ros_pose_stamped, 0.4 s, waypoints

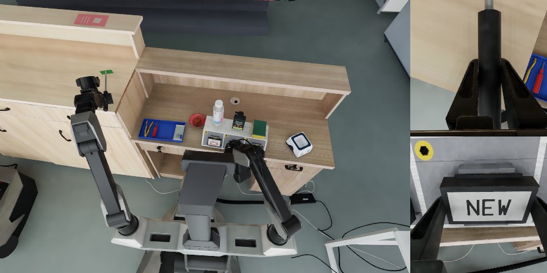R 425 -152 47, 91 -13 -40, -15 -99 -1, 76. L 513 498 295, 66 17 -73, 26 -97 0, 20. Camera -152 -27 1104, 51 3 -86, 6 -100 -1
right_pose: {position: {x: 0.4247, y: -0.1524, z: 0.0472}, orientation: {x: 0.834, y: -0.068, z: 0.546, w: 0.036}}
right_gripper: {position: 0.0757}
left_pose: {position: {x: 0.5129, y: 0.4983, z: 0.2953}, orientation: {x: -0.923, y: -0.120, z: -0.363, w: 0.047}}
left_gripper: {position: 0.0198}

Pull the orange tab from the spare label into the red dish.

right_pose: {position: {x: 0.4210, y: -0.1515, z: 0.0395}, orientation: {x: 0.856, y: -0.066, z: 0.511, w: 0.039}}
right_gripper: {position: 0.0347}
left_pose: {position: {x: 0.4762, y: 0.4415, z: 0.2960}, orientation: {x: -0.920, y: -0.063, z: -0.386, w: 0.027}}
left_gripper: {position: 0.0000}
